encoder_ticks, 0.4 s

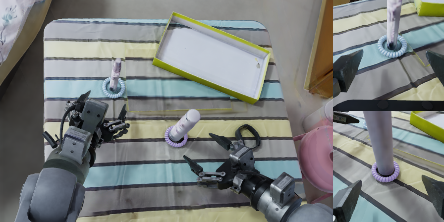R joints -80 58 -5 96 15 -1 2, 349 -49 45, 69 52 -51, 60 -80 0, 82. L joints 76 -71 -16 -89 -8 6 10, 462 154 47, 80 -34 -50, -39 -92 0, 82. Camera 140 201 850, 34 -21 -92, -8 -98 19
1134,2709,1995,3140,2217,2036,2075,82,2915,1242,1864,1034,1959,2120,2161,82

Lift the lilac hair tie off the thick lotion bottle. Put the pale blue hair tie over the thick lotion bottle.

1165,2723,1978,3105,2207,2047,2056,81,2879,1245,1886,1077,1947,2108,2162,81
